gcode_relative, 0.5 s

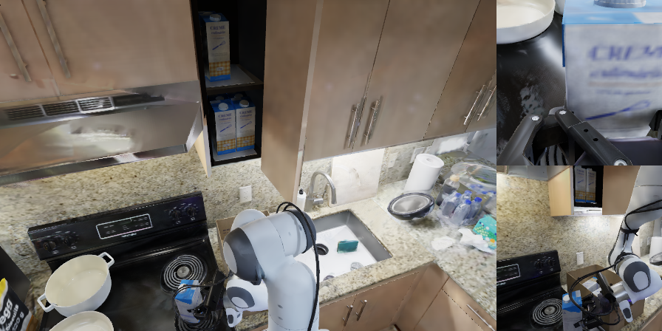R 364 274 140, 34 84 -43, 93 -35 4, 67. Camera -253 157 1198, 81 -15 -57, -18 -98 -1

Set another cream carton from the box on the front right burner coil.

G91 G1 X0.0 Y0.1 Z-13.8 A0.1 B0.0 C0.2 S27.0
